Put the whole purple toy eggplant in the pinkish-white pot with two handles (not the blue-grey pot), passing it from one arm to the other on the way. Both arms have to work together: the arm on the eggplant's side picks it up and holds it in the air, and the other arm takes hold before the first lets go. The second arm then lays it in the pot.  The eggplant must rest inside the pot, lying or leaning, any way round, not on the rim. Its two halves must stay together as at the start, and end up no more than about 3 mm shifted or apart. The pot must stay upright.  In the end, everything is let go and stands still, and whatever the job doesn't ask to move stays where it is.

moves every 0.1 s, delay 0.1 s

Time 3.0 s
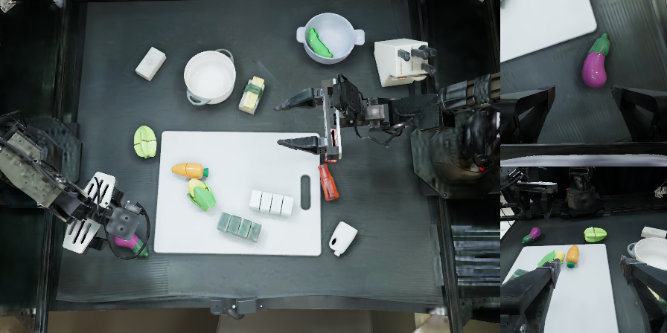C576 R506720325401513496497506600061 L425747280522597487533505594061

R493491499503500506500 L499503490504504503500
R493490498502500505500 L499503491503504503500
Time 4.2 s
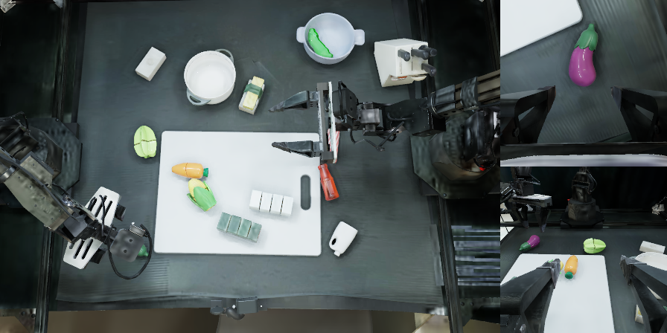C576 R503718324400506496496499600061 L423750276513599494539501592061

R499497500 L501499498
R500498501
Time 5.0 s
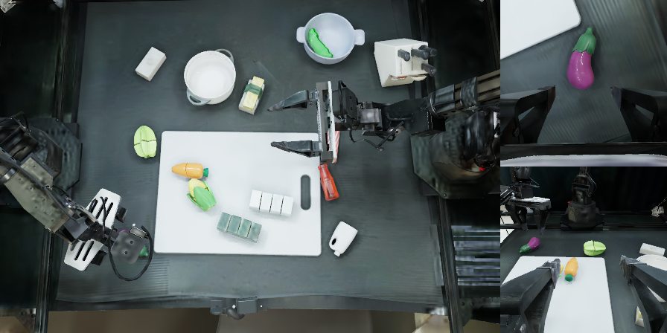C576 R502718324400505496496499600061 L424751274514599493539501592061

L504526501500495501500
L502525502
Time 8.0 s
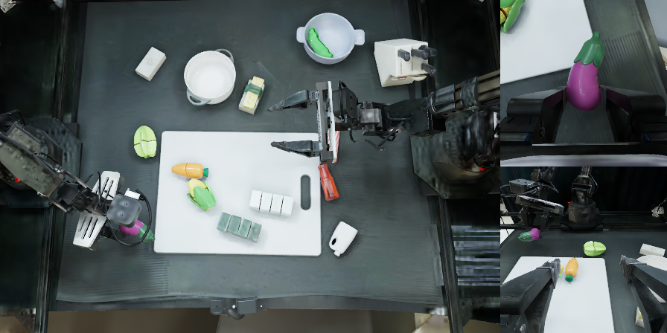C576 R502717324400505496496499600061 L434749279545585474527515595032

L528482514490492483490
L529482514490491482490
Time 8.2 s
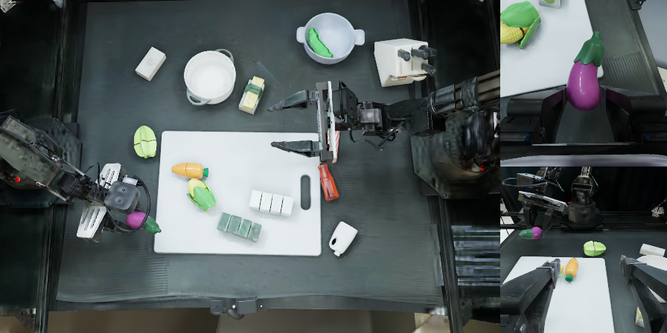C576 R502717324400505496496499600061 L439745282555578471524519595032

L533482516491490482490
L534483517492490482490
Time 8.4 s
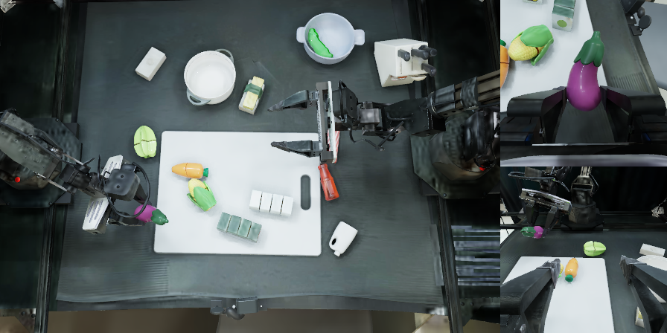C576 R502717324400505496496499600061 L444742285565570470520521596032

L523489512496494489490
L524491512497494490490
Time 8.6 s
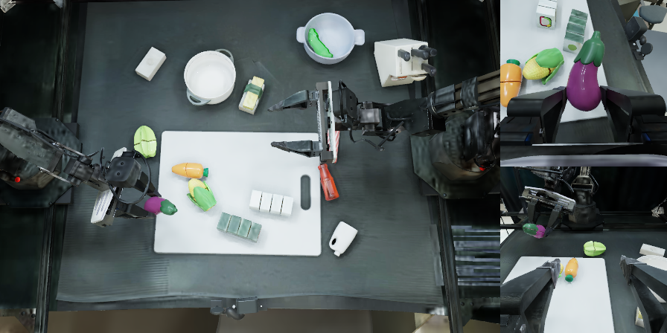C576 R502717324400505496496499600061 L449738289574561472517524596032

L528491515497493488490
L526491514497493489490
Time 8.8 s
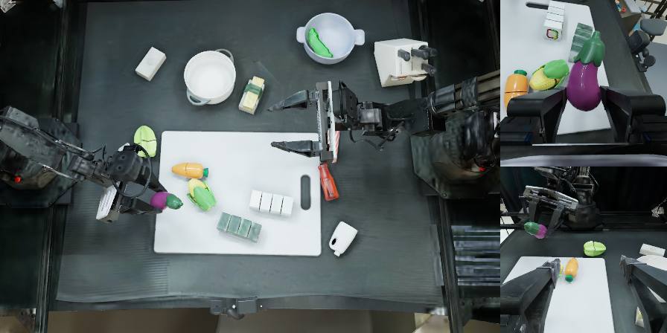C576 R502717324400505496496499600061 L453737291578556473515524596032

L528491516498494488490
L531490517498493487490
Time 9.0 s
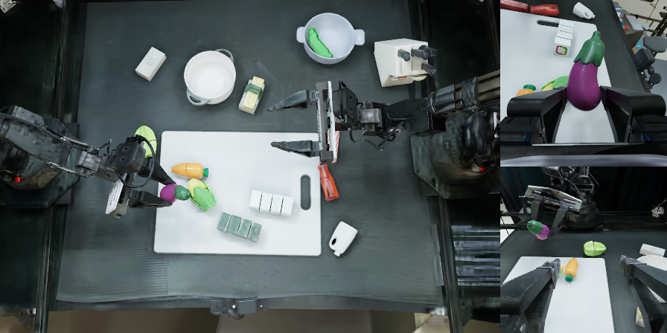C576 R502717324400505496496499600061 L458735294583550476513525596032

L530490516498493488490
L532489517499494487490
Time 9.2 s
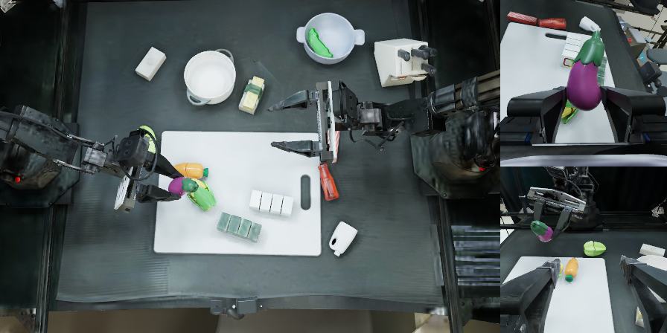C576 R502717324400505496496499600061 L462734297588544480510525596032

L536487518500493485490
L534488518500494486490
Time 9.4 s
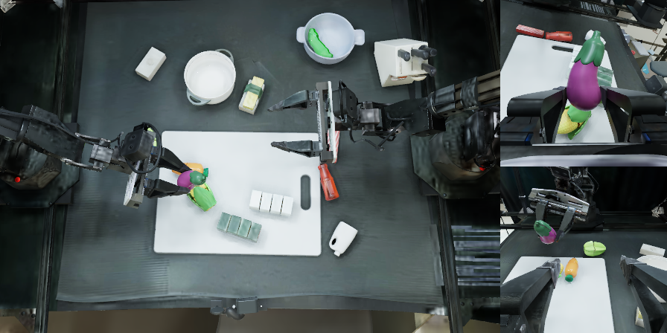C576 R502717324400505496496499600061 L467732301591537483508524597032

L534488518500494486490
L536488521500493485490
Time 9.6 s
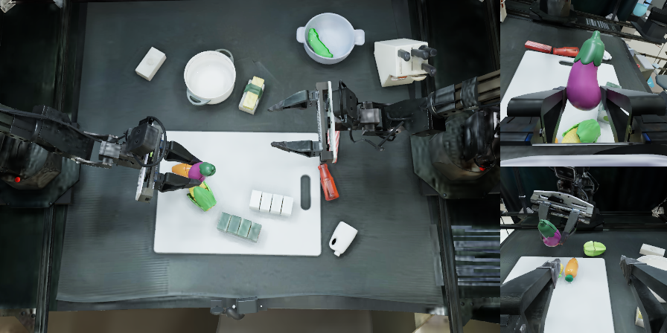C576 R502717324400505496496499600061 L472730304595530487506524597032

L533488519501494486490
L532489520501494485490
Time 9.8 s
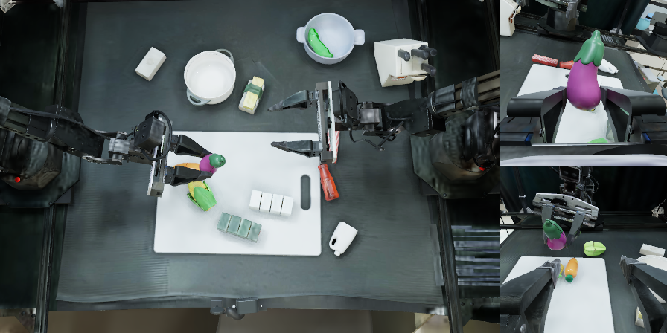C576 R502717324400505496496499600061 L478729308597522491504523597032

L530490520502494486490
L528491519502494487490
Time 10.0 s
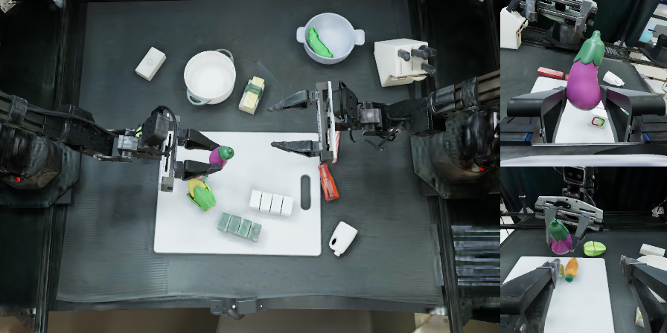C576 R502717324400505496496499600061 L482727312599515494502521598032

L519493513501496491490
L515494512501496492490
